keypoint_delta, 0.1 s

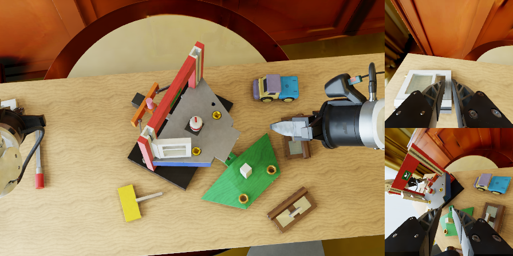R 159 856 260, -76 62 18, 63 67 39, 22. L -364 974 327, -14 77 62, 97 0 22, 12. Camera 1064, 0 96 29, 100 0 0

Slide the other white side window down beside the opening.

R500500500497497498503503502 L500485500488500498511500503
